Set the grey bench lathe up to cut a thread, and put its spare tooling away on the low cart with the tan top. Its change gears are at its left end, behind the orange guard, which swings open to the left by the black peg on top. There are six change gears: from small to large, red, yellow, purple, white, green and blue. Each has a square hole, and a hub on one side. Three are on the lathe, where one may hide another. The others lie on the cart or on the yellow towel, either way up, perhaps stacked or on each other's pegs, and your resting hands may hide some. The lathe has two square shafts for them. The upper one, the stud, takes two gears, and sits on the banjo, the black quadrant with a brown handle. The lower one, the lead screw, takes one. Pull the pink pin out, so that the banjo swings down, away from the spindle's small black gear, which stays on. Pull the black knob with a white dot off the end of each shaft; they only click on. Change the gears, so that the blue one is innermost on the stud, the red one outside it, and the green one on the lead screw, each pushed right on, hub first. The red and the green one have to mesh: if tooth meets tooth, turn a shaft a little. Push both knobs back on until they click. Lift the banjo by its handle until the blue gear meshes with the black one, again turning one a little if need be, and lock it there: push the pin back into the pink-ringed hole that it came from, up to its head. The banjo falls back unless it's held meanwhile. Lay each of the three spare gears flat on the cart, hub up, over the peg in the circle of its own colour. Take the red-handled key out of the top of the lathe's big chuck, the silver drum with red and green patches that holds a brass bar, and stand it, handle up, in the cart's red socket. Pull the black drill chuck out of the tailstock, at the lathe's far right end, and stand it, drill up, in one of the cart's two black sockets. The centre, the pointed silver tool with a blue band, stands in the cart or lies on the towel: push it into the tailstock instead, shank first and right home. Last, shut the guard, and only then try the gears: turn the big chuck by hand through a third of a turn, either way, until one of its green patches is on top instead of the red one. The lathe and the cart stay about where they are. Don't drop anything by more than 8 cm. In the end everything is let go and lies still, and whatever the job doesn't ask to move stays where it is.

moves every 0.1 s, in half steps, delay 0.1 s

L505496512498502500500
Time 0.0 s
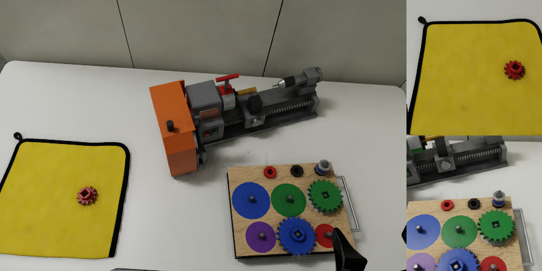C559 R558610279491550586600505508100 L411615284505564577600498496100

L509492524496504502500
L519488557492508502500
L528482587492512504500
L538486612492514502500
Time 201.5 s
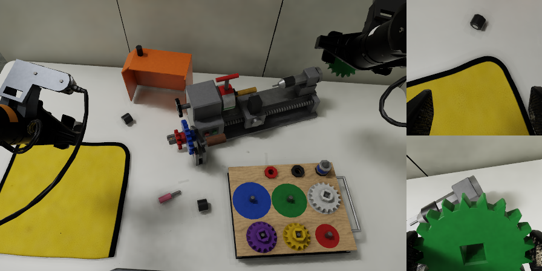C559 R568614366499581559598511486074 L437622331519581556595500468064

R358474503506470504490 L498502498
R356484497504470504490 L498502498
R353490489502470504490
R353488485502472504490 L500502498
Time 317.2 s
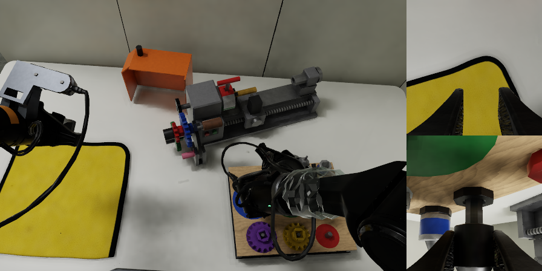C559 R553656325557566550431505572026 L437622331519581556595500468022

R500520500
R500522502
R500518500
R500516500
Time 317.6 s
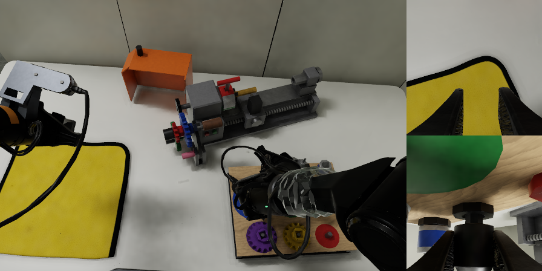C559 R553659325557566550431505572026 L437622331519581556595500468022

R500516500
R500500500500500500490
hold
hold
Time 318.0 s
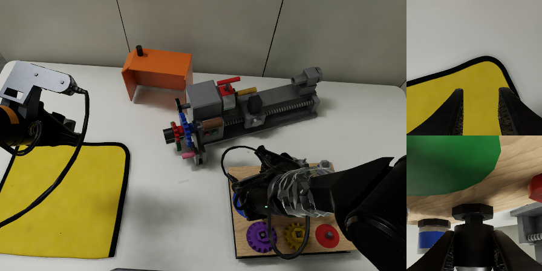C559 R553659325557565550431504573026 L437622331519581556595500468022

hold
L514500505500506498500
L529498511500512498500
R502502500500500500519 L567494529500530494500
R500502500500500500519 L600486545504544492500
R494494494500500500515 L629484556509556488500
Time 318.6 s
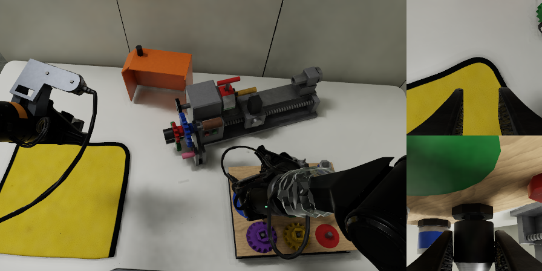C559 R553659325557565550431504572035 L443624333525582551591498459022

R487486487 L641484559513560485500
R473466471500504504500 L645482563519558483505
R458446458500506508500 L645482563523556481505
R464440468507520522500 L641484563527552481500
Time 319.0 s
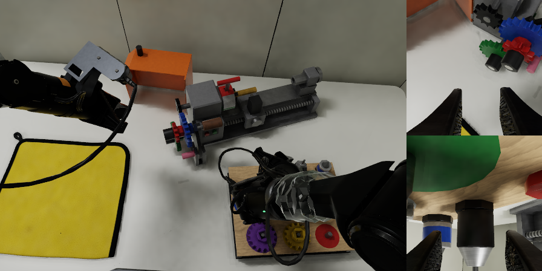C559 R552657323557565550431505572043 L462624340545578543575493434024

R477442481512530533500 L639486563531548480500
R492448498516542549500 L635492563535542482500
R502450508521550557500 L633494564537540482500
R511452515525560565500 L623498560537534482500
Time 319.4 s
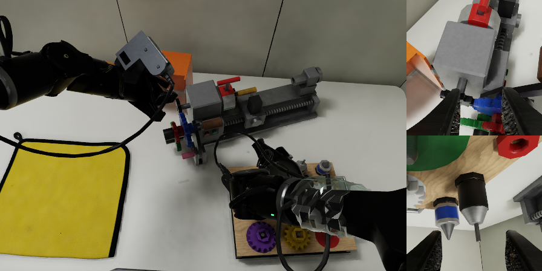C559 R548647320553571545444489582043 L487625351566566537550498414027

R513452517529564571500 L613502555537528484500
R519460515529566571500 L584500542529520489500
R523466511527566569500 L561496529524512491500
R522474507525564563500 L535490516514506493500
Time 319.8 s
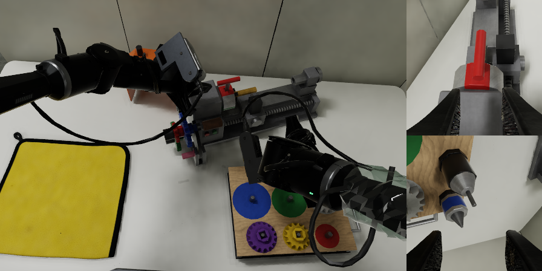C559 R553641322543582539484465592043 L504628360576554536537510407027

R520478505523562559500 L520484507508504496500
R522482505523564557500 L512484503
R524484505525564557500 L510484500
R526484507527568557500 L508486498
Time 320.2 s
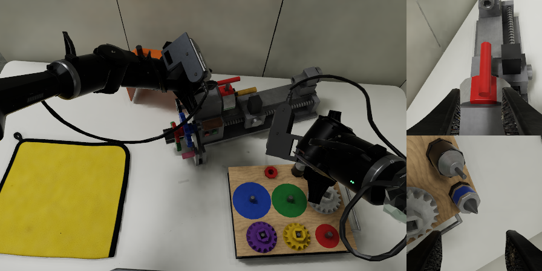C559 R559639320532589533529458586043 L506628362577552537535513407027

R528484507527570557500 L508486498
R530482505529572557500 L508486498
R530478507531572555500 L508488498
R533472510535572552500 L508486498
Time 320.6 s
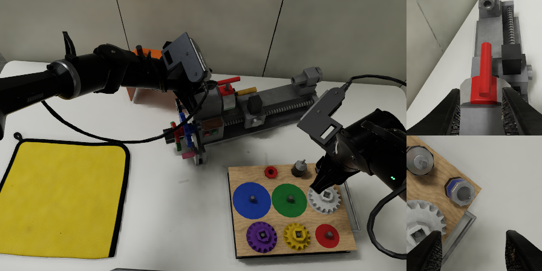C559 R566638320520592532571463561043 L506628362577552537535513407027

R535468514537574550500 L508486498
R541462516540574548500 L508486498
R545456518542574546500 L508488498
R549452518544572542500 L508488498
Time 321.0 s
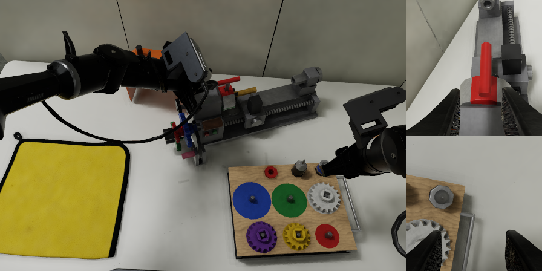C559 R573635320513591538594476526043 L506628362577552537535513407027

R551448518544570540500 L508488498
R541454516538556530500 L506488498
R531460515531542523500 L506488498
R517470513523524513500 L506490498
